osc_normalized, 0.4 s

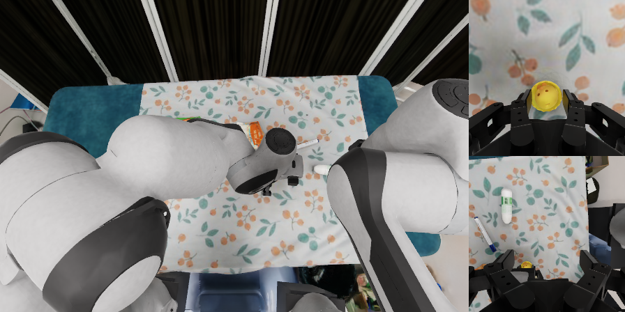R 328 -251 309, -3 -2 -100, -100 0 3, 85. L 396 -82 41, 0 0 -100, -100 -2 0, 42. Camera 156 -6 870, 36 4 -93, 9 -100 -1

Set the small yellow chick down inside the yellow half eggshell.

[0.000, 0.000, 0.000, 0.000, 0.000, 0.000, -1.00, 0.000, -0.004, 0.003, -0.005, -0.002, -0.003, 0.02]
